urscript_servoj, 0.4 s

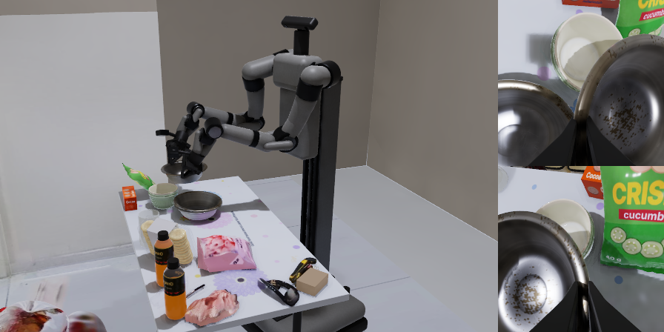R joints 19 23 23 -131 26 74 -24, 483 -273 148, 61 32 -73, 12 -94 -32, 8. L joints 4 -18 -23 -102 -2 83 -10, 510 -111 145, 27 -52 -81, -42 -82 39, 8. Torso joints 695. Base. Camera 1312 1480 828, -54 -77 -34, -82 57 0
servoj([0.3252, 0.4053, 0.4024, -2.2941, 0.4578, 1.2937, -0.4107]) # right
rq_move(231) # right
servoj([0.0764, -0.3087, -0.4041, -1.7882, -0.0412, 1.4566, -0.1729]) # left
rq_move(233) # left
set_torso([0.695])
set_base([0.000, 0.000, 0.0000])

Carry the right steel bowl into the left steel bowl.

servoj([0.3252, 0.3196, 0.3137, -2.3358, 0.5111, 1.3156, -0.2053]) # right
rq_move(255) # right
servoj([-0.0101, -0.1847, -0.3594, -1.8180, 0.0040, 1.4702, -0.2861]) # left
rq_move(255) # left
set_base([0.000, 0.000, 0.0015])
